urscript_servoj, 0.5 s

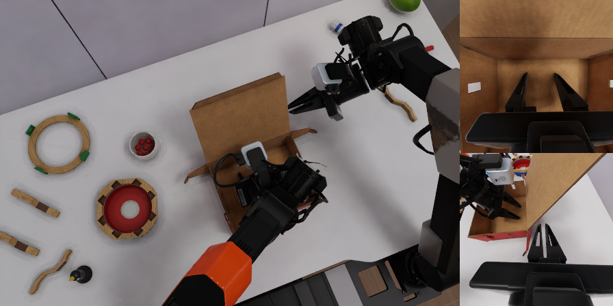R joints 1 123 -93 46 60 -74, 393 -173 107, 8 87 -49, 99 -11 -4, 8. L joints -62 136 -107 37 34 -55, 317 -59 15, 60 -1 -80, 0 -100 2, 50. Camera 171 51 843, 24 -9 -97, -36 -93 0
servoj([0.0258, 2.1428, -1.6298, 0.7983, 1.0491, -1.2941]) # right
rq_move(235) # right
servoj([-1.0844, 2.3724, -1.8651, 0.6468, 0.5930, -0.9542]) # left
rq_move(125) # left

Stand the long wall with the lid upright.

servoj([0.0559, 1.8374, -1.2661, 0.6046, 0.5765, -0.8602]) # right
rq_move(220) # right
servoj([-1.1252, 2.3292, -2.1114, 0.9825, 0.5899, -0.9844]) # left
rq_move(124) # left
